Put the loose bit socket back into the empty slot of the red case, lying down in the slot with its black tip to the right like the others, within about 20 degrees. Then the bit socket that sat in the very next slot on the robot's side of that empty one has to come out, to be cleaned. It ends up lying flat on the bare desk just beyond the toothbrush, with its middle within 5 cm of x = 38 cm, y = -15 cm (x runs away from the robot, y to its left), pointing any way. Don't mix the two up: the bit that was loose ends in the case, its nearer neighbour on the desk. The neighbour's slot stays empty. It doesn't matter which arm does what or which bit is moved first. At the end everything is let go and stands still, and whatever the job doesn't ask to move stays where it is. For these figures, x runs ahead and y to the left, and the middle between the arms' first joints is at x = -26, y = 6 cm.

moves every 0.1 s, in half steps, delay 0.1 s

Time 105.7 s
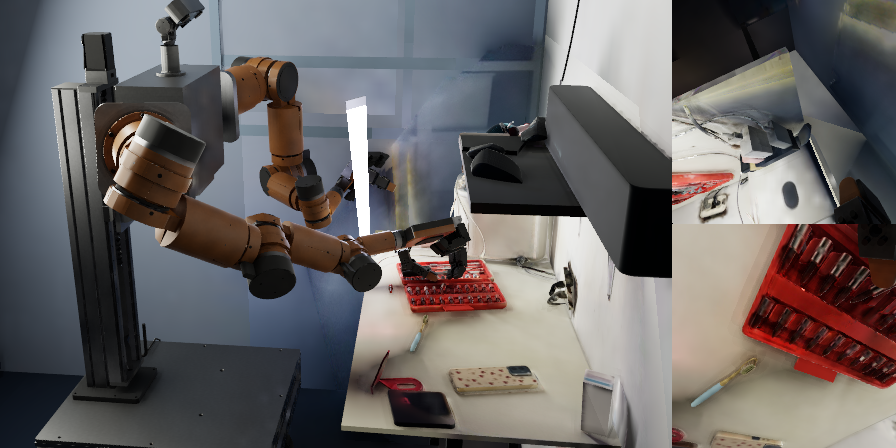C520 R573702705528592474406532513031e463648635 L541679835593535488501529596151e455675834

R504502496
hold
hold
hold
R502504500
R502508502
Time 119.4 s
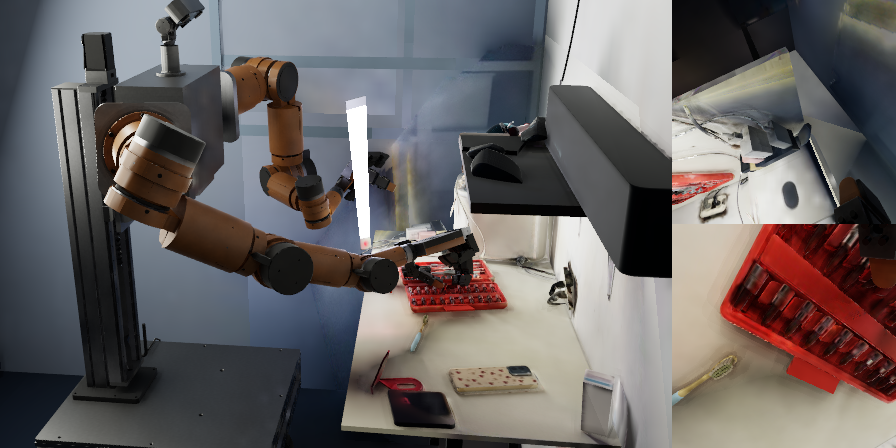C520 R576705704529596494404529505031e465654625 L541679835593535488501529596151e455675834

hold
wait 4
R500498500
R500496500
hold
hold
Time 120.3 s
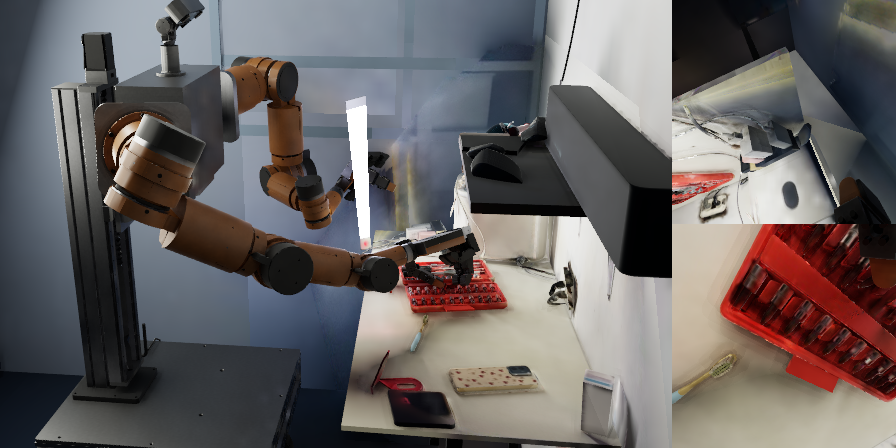C520 R576704704529596494404529505031e465654625 L541679835593535488501529596151e455675834

hold
hold
R502500500
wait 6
R502500500
hold
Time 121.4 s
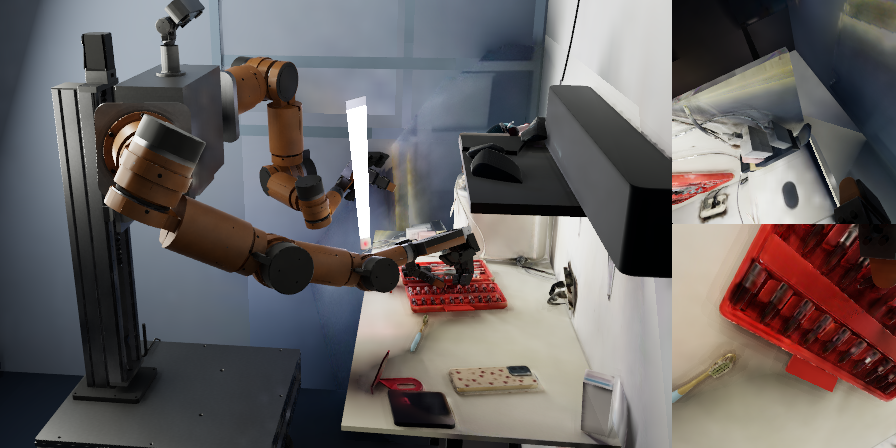C520 R576704703529596494404529505031e466654625 L541679835593535488501529596151e455675834

hold
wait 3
R502500500
hold
hold
hold
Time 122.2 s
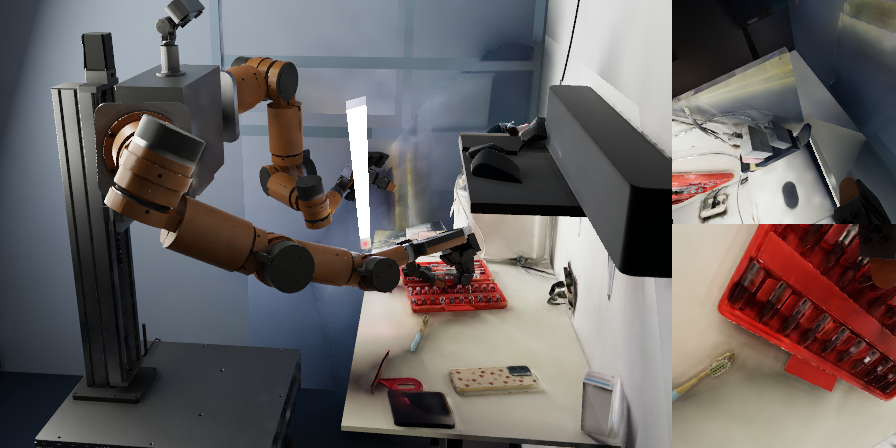C520 R577704703529596494404529505031e466654625 L541679835593535488501529596151e455675834

hold
R498498500
R494494501
R485492506
R479488508
R477488509
R477486511
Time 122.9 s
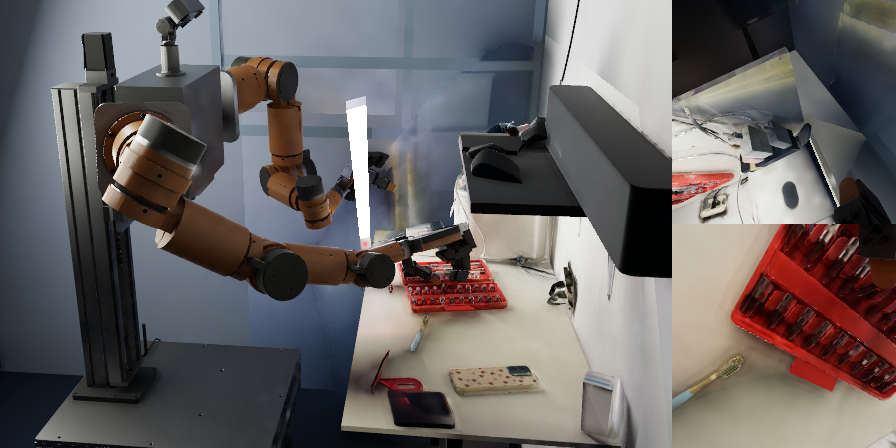C520 R573702705529596494404529506031e462657624 L541679835593535488501529596151e455675834

R485494506
R494498503
R500500500
hold
hold
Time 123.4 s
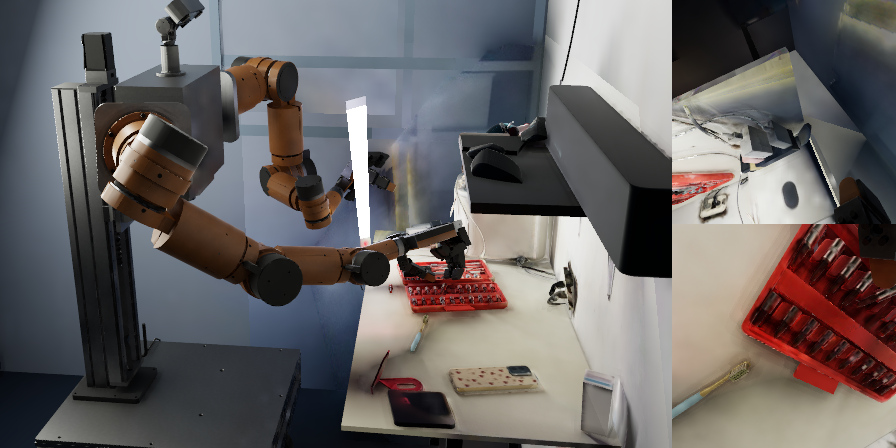C520 R571701706529596494404529505031e460659624 L541679835593535488501529596151e455675834

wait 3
R507502491496502502500
R516504484492506505500
R522502481492506505500
R520504484492504505500
R520504482490506503500
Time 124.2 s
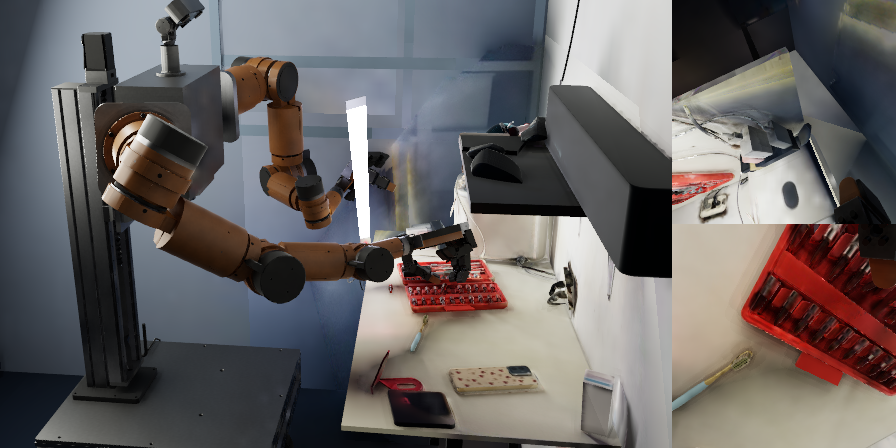C520 R574702702525596488404526507031e462657625 L541679835593535488501529596151e455675834

R520504482490506505500
R511502491
R504498498
hold
hold
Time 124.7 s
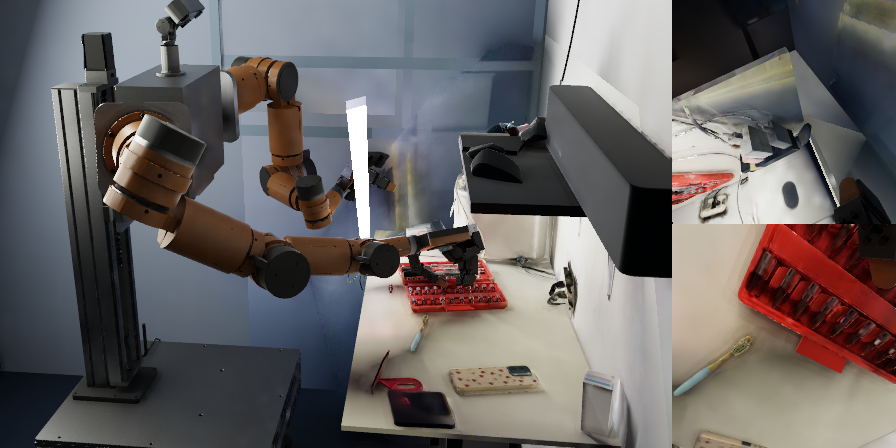C520 R577703699522596482403524509031e464655626 L541679835593535488501529596151e455675834

R500502500
R498506500
R498506500
hold
hold
hold
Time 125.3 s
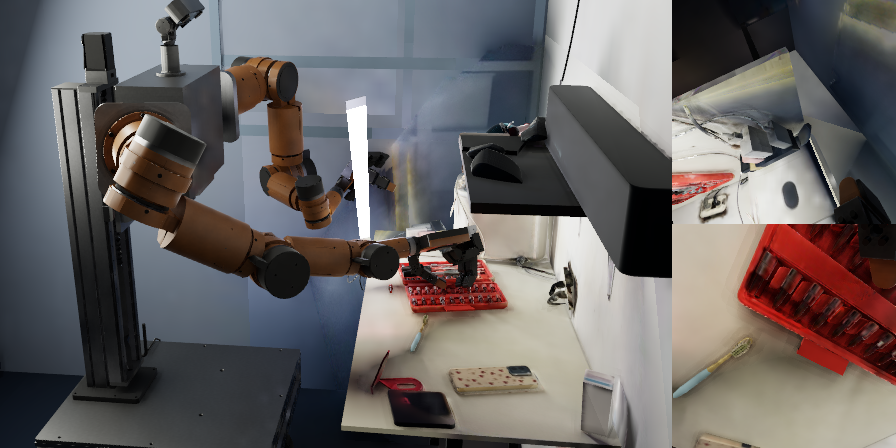C520 R577704699522596482403524509031e464655626 L541679835593535488501529596151e455675834

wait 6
R500502500
R500504500
hold
hold
hold
hold
hold
R500502500
hold
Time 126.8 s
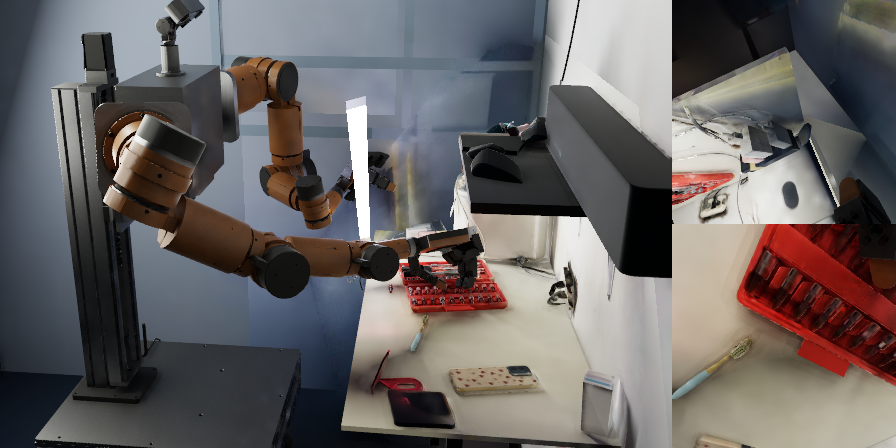C520 R577704699522596482403524509031e464654626 L541679835593535488501529596151e455675834

hold
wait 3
R500502500
hold
hold
hold
